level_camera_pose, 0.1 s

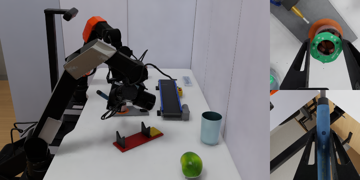R -97 452 957, -40 51 76, -20 77 -61, 15. L -47 487 1084, 23 95 -20, -62 -2 -79, 40. Camera 573, 0 40 92, 100 0 0
R476613489460551576480577439015 L488622521523595480438498421040

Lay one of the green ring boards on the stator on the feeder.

R476613489460551576481577439000 L488624521523596481438499421033
